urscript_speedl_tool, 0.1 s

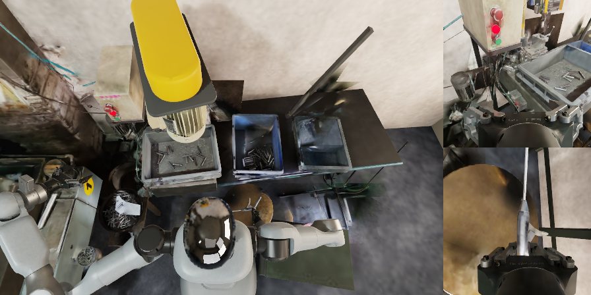R 197 1557 355, -13 73 67, 2 -68 74, 19. L -620 954 396, 40 57 72, 88 0 -48, 102. Camera 1233, 0 88 47, 100 0 0

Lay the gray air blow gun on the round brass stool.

speedl(in_tool([-0.017, -0.136, 0.168, -0.14, -0.19, -0.30]), a=5) # right
rq_move(255) # right
speedl(in_tool([0.000, 0.000, 0.000, 0.00, 0.00, 0.00]), a=5) # left
rq_move(0) # left
